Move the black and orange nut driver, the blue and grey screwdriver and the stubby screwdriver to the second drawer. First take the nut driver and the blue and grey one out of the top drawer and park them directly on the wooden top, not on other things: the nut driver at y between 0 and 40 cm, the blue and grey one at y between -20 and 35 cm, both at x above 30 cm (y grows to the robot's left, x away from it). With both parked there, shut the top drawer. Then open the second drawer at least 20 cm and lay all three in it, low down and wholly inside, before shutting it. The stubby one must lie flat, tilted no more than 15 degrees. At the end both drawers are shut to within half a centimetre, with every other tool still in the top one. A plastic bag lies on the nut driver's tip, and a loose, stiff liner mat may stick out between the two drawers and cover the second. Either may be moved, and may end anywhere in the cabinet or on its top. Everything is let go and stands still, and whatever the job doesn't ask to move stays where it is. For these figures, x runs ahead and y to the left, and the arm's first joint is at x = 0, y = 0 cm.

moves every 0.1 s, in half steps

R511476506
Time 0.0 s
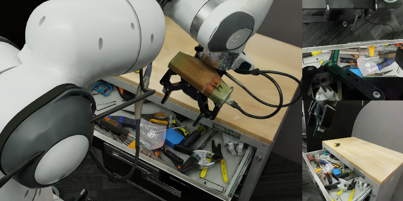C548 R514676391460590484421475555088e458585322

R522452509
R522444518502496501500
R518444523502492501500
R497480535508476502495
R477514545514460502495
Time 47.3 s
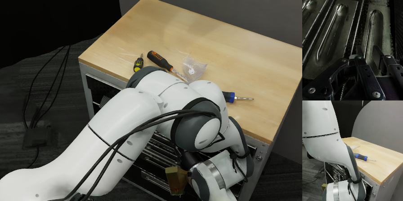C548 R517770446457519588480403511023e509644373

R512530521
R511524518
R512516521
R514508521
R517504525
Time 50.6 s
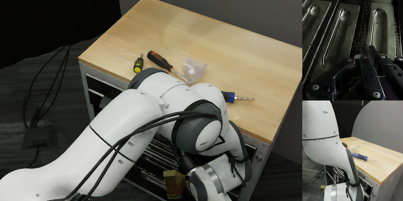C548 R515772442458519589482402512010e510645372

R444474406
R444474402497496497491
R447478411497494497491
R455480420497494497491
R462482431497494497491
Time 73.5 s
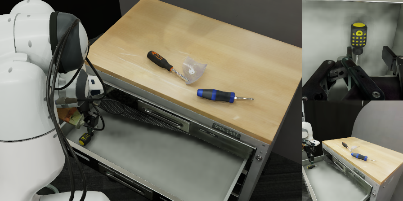C548 R441762449501600497413502549053e444608377

R564324510500452500500
R572326511500448500500
R575330514501446498500
R573334520501444498500
R582346531501442496500
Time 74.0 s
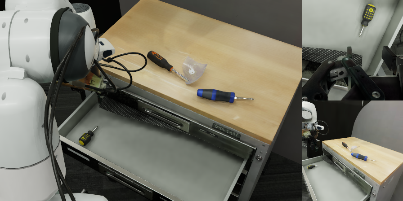C548 R451730454500600497403501523053e450595360

R591358542501440496500
R614388558501434496500
R633416571501428496500
R648456582501426496500
R656488591499426496500
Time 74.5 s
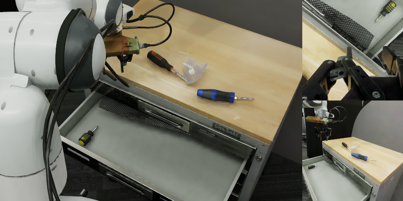C548 R469707463501600499401500483053e455592355

R659514600499428496500
R657528606499428497500
R651530606499432497500
R642528605499436497500
R612522589500448500500
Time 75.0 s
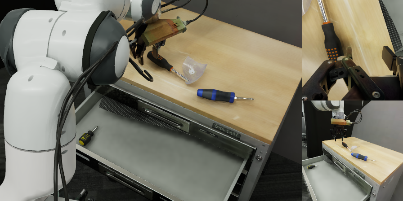C548 R499709479503600499419502441053e463603370

R587516575500458500500
R554512553500474500500
R530506537502484501500
R517504525502490501500
R514502515502494501500
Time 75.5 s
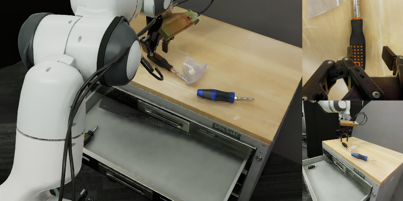C548 R506711486503600499427502432053e468610377

R513502511
R516502507
R516504507
R516504507
R516504507
R516504507
R516504507
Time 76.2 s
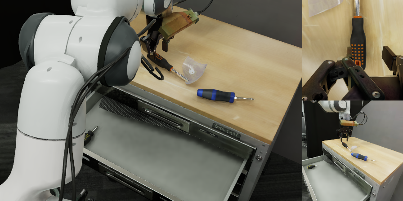C548 R506710487503600500427502431053e468611377

R515504505
R511504504
R506502502
hold
hold
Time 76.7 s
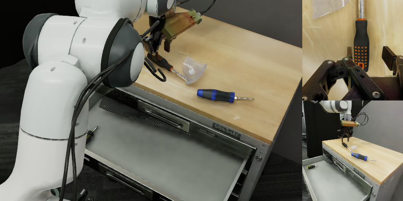C548 R508711487502600500428502431053e469611378

hold
hold
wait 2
R506524508501496498500
R507548517
R507564517
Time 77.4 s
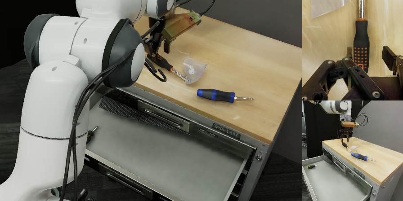C548 R508714487502600499429501430053e469612379

R507570517
R505560516
R506546515
R505526512
R505510512
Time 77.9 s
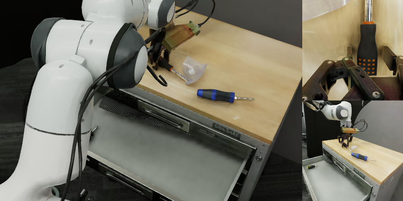C548 R508724488502600498429500429053e470617382

R505502512
R505498510
R505500510504498499460
R504502508503498499460
R504502508503500499460
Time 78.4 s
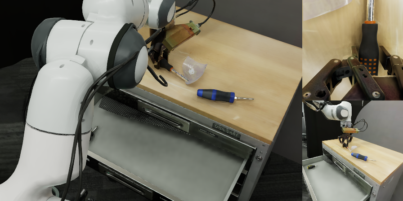C548 R508723488502600499430500429039e471617382

R504502508503500499461
R503504505503500499468
R503504505503500499469
R503504505503500499469
R503504505
R503504505
R503504505
R503504505
R503504505
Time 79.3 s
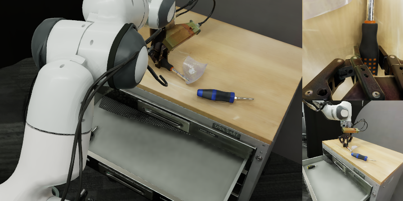C548 R508723489502600499430501429032e471617382

R501504503
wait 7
R499476497
R497448497
R480428472500498500490
R463410446500496500490
R432414398498492499490
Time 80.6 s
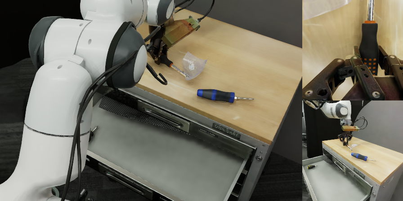C548 R507718489503600501431503428032e469613379

R410424357497490501490
R391438330497488501490
R386448313498486499490
R384456307498486499490
R387460305501486498490
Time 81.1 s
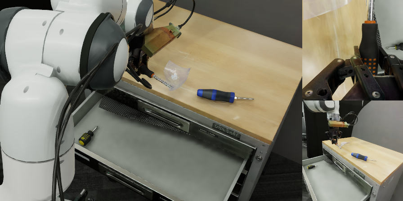C548 R489712466502600500437501423032e462597361

R393486312501486498490
R400512318503486499490
R418560345503488499490
R437600372503490499490
R459630407503492499490
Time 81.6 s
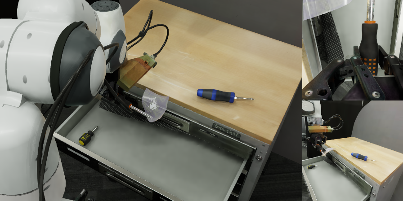C548 R473720443503600500444502417032e456589345

R472648432500494500490
R481654454500494500490
R485656470500496500490
R491648482
R495638488
